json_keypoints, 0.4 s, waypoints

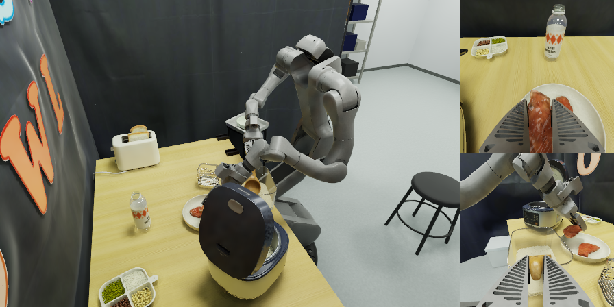R 233 0 149, 32 87 -38, 94 -35 0, 26. L 524 182 101, 71 -4 -71, -4 -100 2, 46. Camera 722 1017 953, -28 -78 -56, -94 34 0
{"right": {"points": [194.2, -104.3, 194.2, 210.9, 7.8, 148.5, 254.5, -8.3, 148.7]}, "left": {"points": [439.2, 187.2, 185.5, 522.7, 149.4, 101.3, 525.1, 215.4, 99.9]}}

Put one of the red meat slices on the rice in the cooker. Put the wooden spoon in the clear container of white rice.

{"right": {"points": [194.2, -104.5, 194.2, 223.3, 3.1, 148.6, 242.4, -3.9, 148.7]}, "left": {"points": [431.6, 221.5, 214.2, 515.0, 182.6, 136.5, 521.9, 203.7, 136.4]}}
